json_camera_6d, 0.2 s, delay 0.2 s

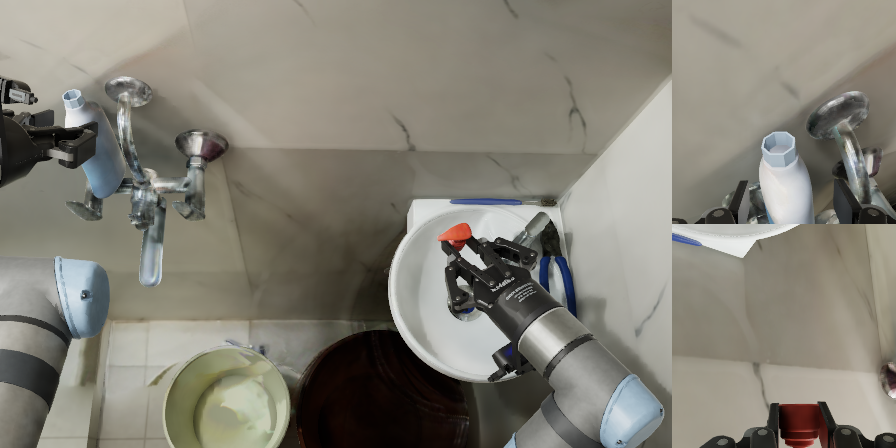R 167 27 881, -49 -60 63, -86 45 -23, 29. L -337 -126 811, 24 -36 90, 95 28 -14, 60. Camera 1051, 6 -37 -93
{"right": {"position": [0.167, 0.027, 0.881], "rotation": [0.146, 0.659, 0.738, -0.861, 0.451, -0.233], "gripper": 0.029}, "left": {"position": [-0.337, -0.126, 0.811], "rotation": [0.197, -0.891, -0.410, 0.951, 0.276, -0.142], "gripper": 0.060}}

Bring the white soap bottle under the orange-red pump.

{"right": {"position": [0.167, 0.027, 0.881], "rotation": [0.146, 0.659, 0.738, -0.861, 0.452, -0.232], "gripper": 0.000}, "left": {"position": [-0.335, -0.121, 0.838], "rotation": [0.159, -0.899, -0.409, 0.967, 0.226, -0.121], "gripper": 0.060}}
